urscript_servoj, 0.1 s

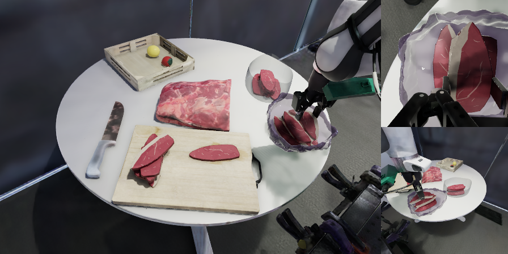R joints -6 15 -11 -145 7 160 5, 435 -148 93, 0 -1 -100, 45 89 -1, 56. Camera 227 501 606, 54 -46 -71, -62 -78 3
servoj([-0.1025, 0.2550, -0.1982, -2.5312, 0.1204, 2.7887, 0.0836])
rq_move(93)

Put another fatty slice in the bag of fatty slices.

servoj([-0.1463, 0.3537, -0.1533, -2.4685, 0.1750, 2.8222, 0.0187])
rq_move(177)
